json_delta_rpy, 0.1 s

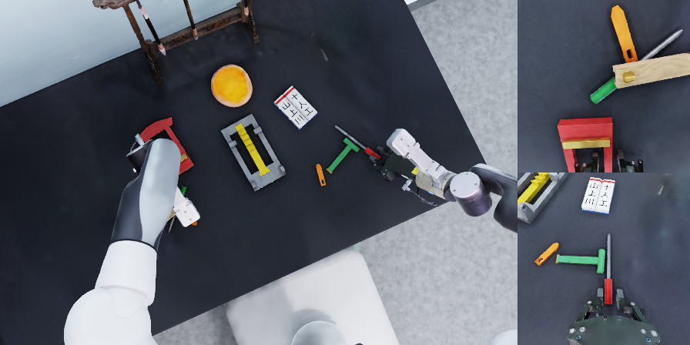R 413 -267 29, 58 36 -73, 53 -85 0, 21. L 594 228 14, 25 7 -97, -23 97 1, 29. Camera 332 64 1274, 11 -4 -99, -34 -94 0

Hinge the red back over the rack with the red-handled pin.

{"right": {"position": {"x": 1.8, "y": 1.5, "z": -2.0}, "grip": 0.32}, "left": {"grip": 0.43}}
